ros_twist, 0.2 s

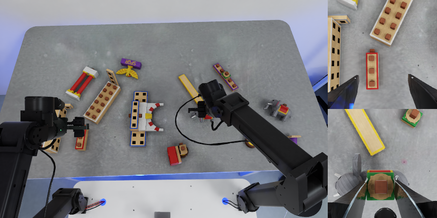R 330 -186 105, 39 -3 -92, -1 -100 3, 31. L 240 298 197, 42 -1 -91, -2 -100 0, 61. Camera 5 -8 847, 41 0 -91, -1 -100 0

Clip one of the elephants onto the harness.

right_twist: {linear: {x: -0.053, y: 0.032, z: -0.022}, angular: {x: -0.01, y: -0.02, z: 0.05}}
right_gripper: {position: 0.000}
left_twist: {linear: {x: 0.000, y: 0.000, z: 0.000}, angular: {x: 0.00, y: 0.00, z: 0.00}}
left_gripper: {position: 0.061}
